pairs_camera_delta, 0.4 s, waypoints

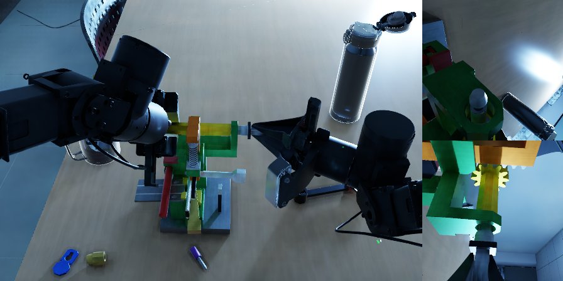R 76 -15 678, -85 -34 41, 0 -76 -64, 10. L -58 -19 679, 28 7 96, 3 -100 7, 19. Camera 600, 0 -76 -65

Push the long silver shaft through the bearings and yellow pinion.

R: position x=-9 y=-1 z=+1 rotation rx=+0.1 ry=-0.3 rz=+0.3 grip=-10 | L: position x=-1 y=+0 z=+0 rotation rx=+0.1 ry=-0.1 rz=-0.2 grip=-19
